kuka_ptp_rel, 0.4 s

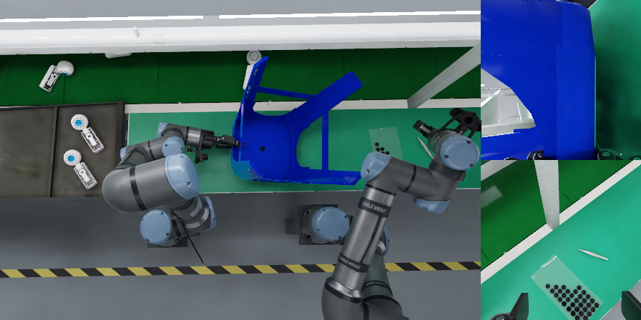R joints -110 -54 -112 -77 81 16, 257 -589 411, 36 -30 -88, -63 -77 1, 88. L joints -75 -101 -141 -79 28 -128, 316 7 77, -12 -95 -30, 2 30 -95, 31. Camera -17 6 1494, 19 0 -98, -2 -100 0

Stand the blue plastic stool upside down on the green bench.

L: PTP_REL {A1 -3.75, A2 3.25, A3 -1.52, A4 15.22, A5 7.55, A6 -16.45}
L: GRIP(67.6)
